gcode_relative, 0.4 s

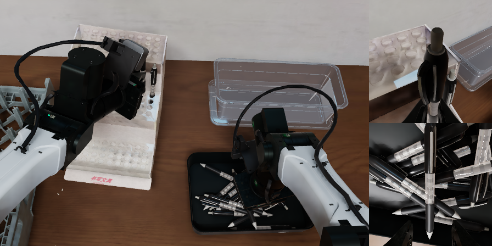R 325 -234 86, 8 1 -100, 25 -97 2, 32. L 511 1 245, 75 -54 -39, -58 -81 -1, 9. Camera 2 -7 879, 53 -10 -84, -4 -100 9

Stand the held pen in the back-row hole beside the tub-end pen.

T1 G91 G1 X0.0 Y1.5 Z-1.5 A0.4 B0.4 C0.2 S33.5
T2 G91 G1 X4.9 Y-1.0 Z-35.5 A1.4 B3.3 C0.3 S0.0
